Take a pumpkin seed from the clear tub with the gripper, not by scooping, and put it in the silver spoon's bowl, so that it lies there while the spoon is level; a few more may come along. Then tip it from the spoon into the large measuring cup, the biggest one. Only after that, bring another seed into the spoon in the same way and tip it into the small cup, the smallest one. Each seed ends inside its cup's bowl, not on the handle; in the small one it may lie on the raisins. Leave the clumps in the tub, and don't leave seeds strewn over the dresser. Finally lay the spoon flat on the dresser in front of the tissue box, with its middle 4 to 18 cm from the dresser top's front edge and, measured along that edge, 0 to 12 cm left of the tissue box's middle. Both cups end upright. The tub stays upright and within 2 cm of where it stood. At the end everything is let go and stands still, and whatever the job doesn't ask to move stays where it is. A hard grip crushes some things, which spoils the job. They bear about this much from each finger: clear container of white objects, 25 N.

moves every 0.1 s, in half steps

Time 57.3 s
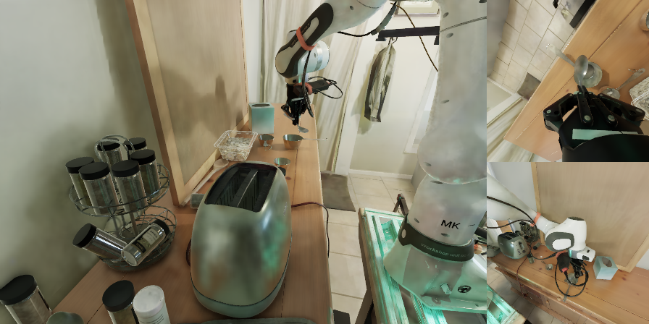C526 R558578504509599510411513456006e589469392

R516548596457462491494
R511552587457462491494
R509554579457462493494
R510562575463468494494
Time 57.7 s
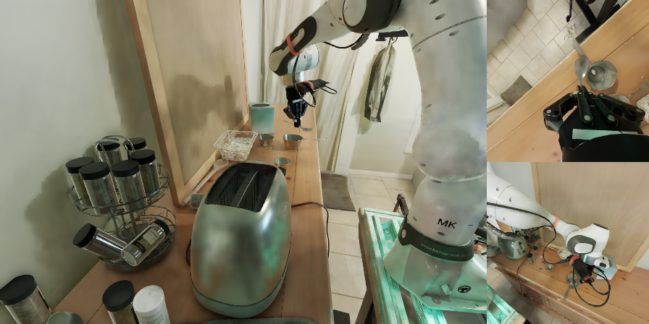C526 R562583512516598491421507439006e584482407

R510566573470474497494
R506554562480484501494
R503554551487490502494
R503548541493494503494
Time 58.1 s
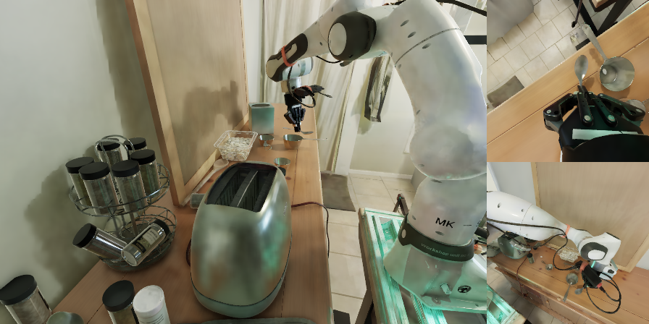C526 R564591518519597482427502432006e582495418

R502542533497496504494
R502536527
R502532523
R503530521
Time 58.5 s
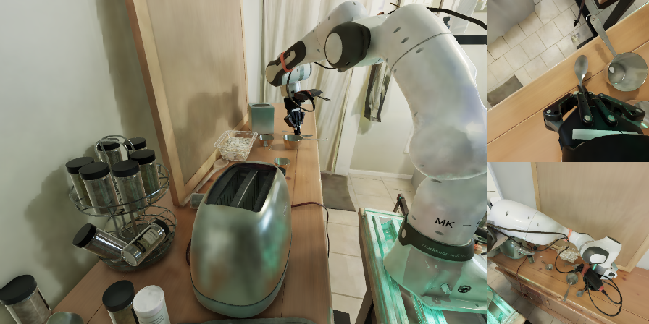C526 R564595520520596482427502431006e581499420

R503528521
R503530521499500506494
R500530522499500506494
R500528522499500506494
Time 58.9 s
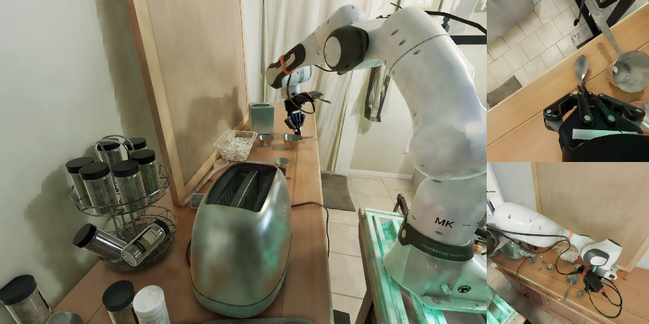C526 R565598521520596481427502432006e582501421

R499522520
R499518518
R497514516
R498510514
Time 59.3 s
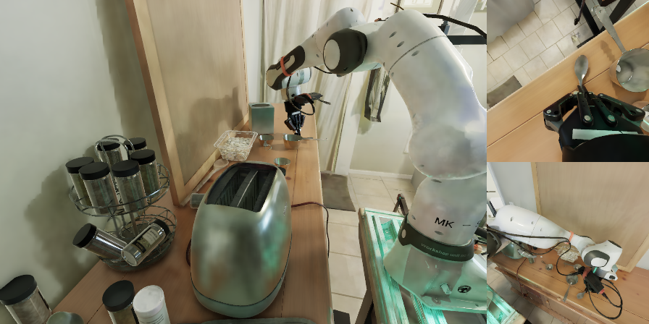C526 R565599522520596481427502432006e581502422

R498510514
R500510512
R501508508
R499506504
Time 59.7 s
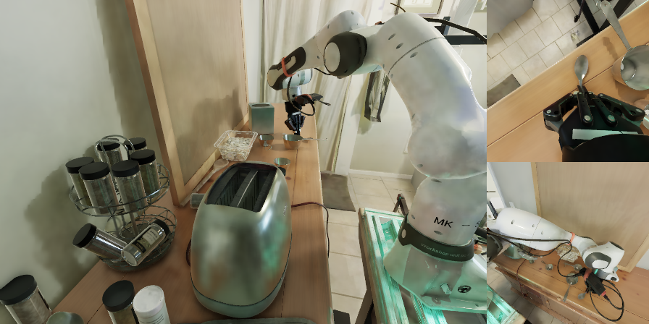C526 R565600524517597481427500431006e582504423

hold
R499502496
R499502496
R499502496
R499502496
R499502496
R499502496
R501502496
R501502496
R501502496
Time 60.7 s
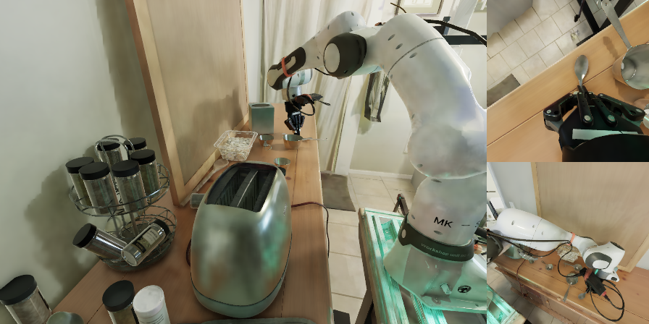C526 R565600524517597481427500431006e582504424

R501504496500500500520
R501504496500500500520
R501504496500500500519
R502498498502500498510
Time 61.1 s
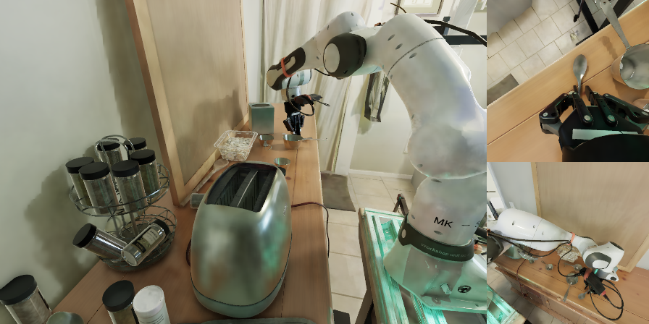C526 R564601523517597481427499431026e582504424

R506466501502500498512
R506432501502500498512
R506398501502500498521
R506370501502500498512
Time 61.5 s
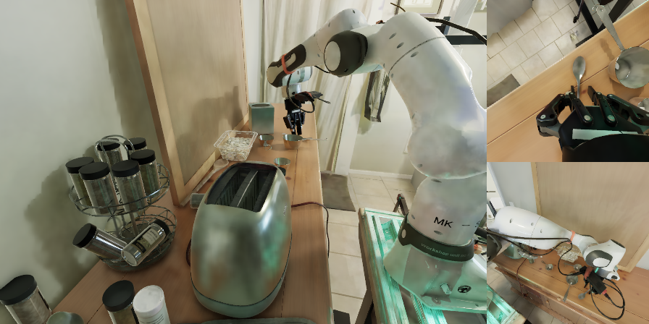C526 R564596523517597481427499431042e583503423

R504358501502500498523
R504356501500500498514
R504396501500498498512
R504436503500498498505
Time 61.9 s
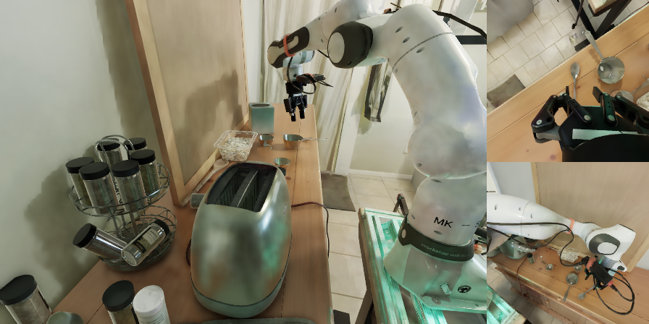C526 R564578523516597481427499432061e584499421

R504468503
R506486503
R505486505
R505486505
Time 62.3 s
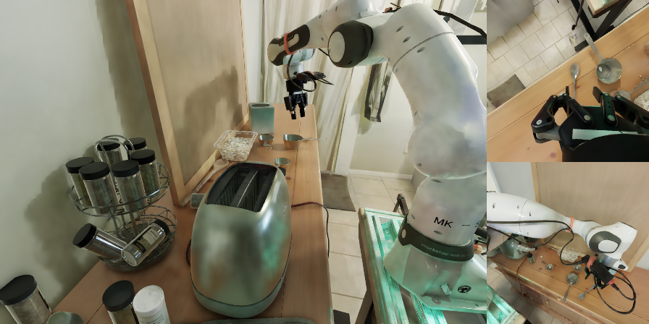C526 R565577523517597480427499432062e584498421

R503486505
R501490506
R499494504
hold
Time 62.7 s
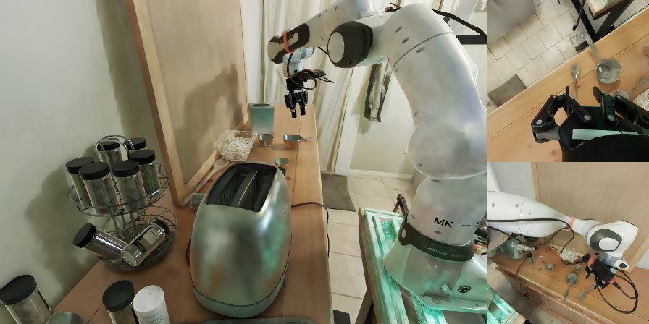C526 R565575523517597481427500431062e583498421

hold
R500504502
hold
hold
